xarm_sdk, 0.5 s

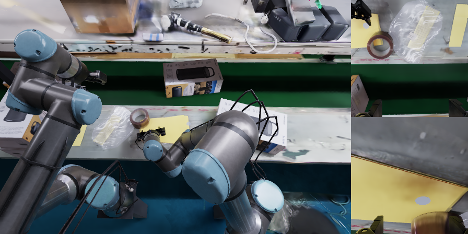R 349 177 45, 67 17 -72, -26 97 -1, 88. L 378 371 402, 44 2 -90, -1 100 2, 88. Camera -113 29 953, 52 1 -86, 2 -100 0
right.set_servo_cartesian([349.4, 176.8, 45.0, -179.4, 44.0, -164.7])
right.set_gripper_position(850)
left.set_servo_cartesian([377.8, 370.9, 401.6, 178.7, 26.4, -179.9])
left.set_gripper_position(849)

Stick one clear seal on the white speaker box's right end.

right.set_servo_cartesian([338.6, 186.5, 37.1, -179.8, 45.2, -165.0])
